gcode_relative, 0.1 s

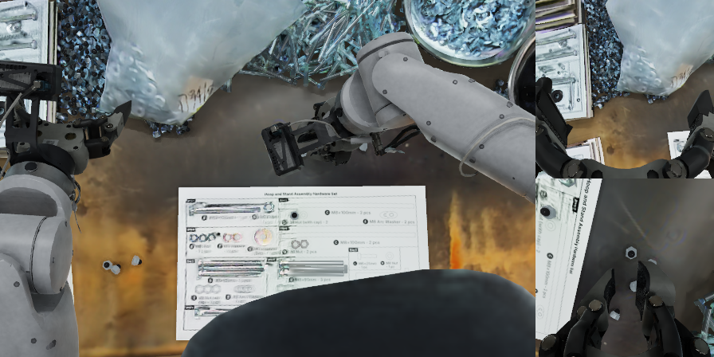R 409 -73 50, -8 36 -93, 98 22 0, 21. L 462 235 241, 81 -14 -57, -18 -98 -2, 121. Camera 190 25 1047, 18 -2 -98, -12 -99 0

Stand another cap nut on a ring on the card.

T1 G91 G1 X5.4 Y-0.4 Z-1.1 A0.4 B0.2 C0.0 S19.5
